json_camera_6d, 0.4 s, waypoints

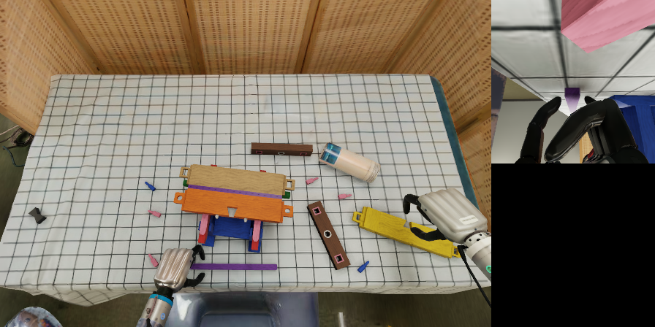R 370 128 644, -49 40 77, -19 -91 36, 31, tips -22 99 110, -40 125 135, -40 85 90, -52 87 72, -66 87 59. L -119 284 794, 77 23 59, 0 -93 36, 33, tips 17 94 113, 39 122 137, 33 85 81, 45 87 64, 61 89 53. Camera 850, -1 -38 -93
{"right": {"position": [0.370, 0.128, 0.644], "rotation": [-0.852, -0.024, -0.522, -0.192, -0.914, 0.356], "gripper": 0.031, "thumb": [-0.022, 0.099, 0.110], "index": [-0.040, 0.125, 0.135], "middle": [-0.040, 0.085, 0.090], "ring": [-0.052, 0.087, 0.072], "little": [-0.066, 0.087, 0.059]}, "left": {"position": [-0.119, 0.284, 0.794], "rotation": [-0.639, 0.275, 0.718, 0.004, -0.932, 0.361], "gripper": 0.033, "thumb": [0.017, 0.094, 0.113], "index": [0.039, 0.122, 0.137], "middle": [0.033, 0.085, 0.081], "ring": [0.045, 0.087, 0.064], "little": [0.061, 0.089, 0.053]}}

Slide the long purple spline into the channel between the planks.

{"right": {"position": [0.370, 0.128, 0.644], "rotation": [-0.852, -0.024, -0.523, -0.193, -0.914, 0.356], "gripper": 0.034, "thumb": [-0.022, 0.099, 0.110], "index": [-0.040, 0.125, 0.135], "middle": [-0.040, 0.085, 0.090], "ring": [-0.052, 0.087, 0.072], "little": [-0.066, 0.087, 0.059]}, "left": {"position": [-0.118, 0.288, 0.800], "rotation": [-0.640, 0.280, 0.715, 0.008, -0.929, 0.371], "gripper": 0.031, "thumb": [0.017, 0.094, 0.113], "index": [0.039, 0.122, 0.137], "middle": [0.033, 0.085, 0.081], "ring": [0.045, 0.087, 0.064], "little": [0.061, 0.089, 0.053]}}
